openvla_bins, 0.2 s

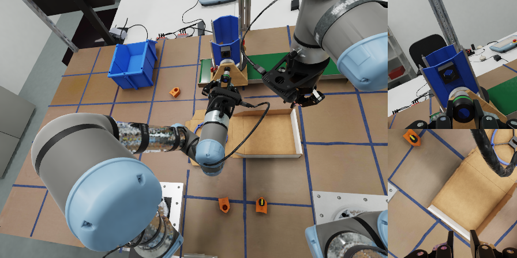R 273 -78 558, 22 41 89, -57 -68 46, 22. L 111 -173 700, 23 -81 53, 95 30 4, 27. Camera 859, -22 -41 -89

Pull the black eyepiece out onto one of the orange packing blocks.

128 128 128 128 128 128 64 128 128 128 129 129 127 0
